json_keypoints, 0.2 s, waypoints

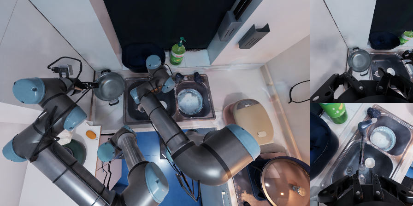R 469 -104 193, 2 -8 -100, -81 -59 3, 39. L 373 271 416, 48 0 -88, 0 -100 0, 88. Camera 106 -89 990, 27 0 -96, 1 -100 0
{"right": {"points": [465.8, -95.4, 312.4, 492.3, -87.2, 192.0, 444.7, -121.6, 193.6]}, "left": {"points": [315.6, 271.0, 521.3, 372.7, 217.0, 415.9, 372.8, 324.5, 415.7]}}

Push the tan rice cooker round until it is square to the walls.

{"right": {"points": [486.2, -162.7, 367.4, 511.4, -149.5, 247.6, 473.1, -188.2, 247.7]}}
